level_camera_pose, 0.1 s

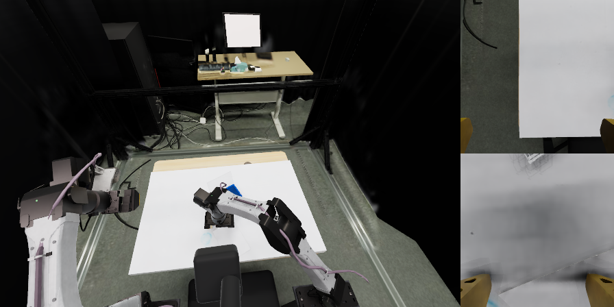R -60 847 335, 0 100 1, 100 0 3, 69. L -365 544 292, -3 88 47, 100 -1 9, 94. Camera 865, -1 74 67, 100 2 0
R485712334500600501600500503069 L409636323497588547600499509094

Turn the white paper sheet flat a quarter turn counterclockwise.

R488715332502600498600498504068
